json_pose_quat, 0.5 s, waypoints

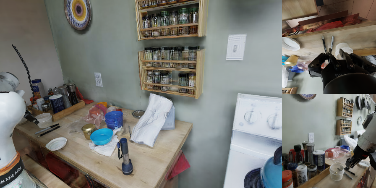R 259 367 78, 45 -6 -89, 18 98 2, 41. Camera -68 -632 508, 77 54 -35, 55 -83 -8
{"arm": {"position": [0.259, 0.367, 0.078], "rotation": [0.232, 0.092, 0.968, -0.011], "gripper": 0.041}}

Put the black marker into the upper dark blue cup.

{"arm": {"position": [0.255, 0.362, 0.019], "rotation": [0.244, 0.089, 0.965, -0.021], "gripper": 0.040}}
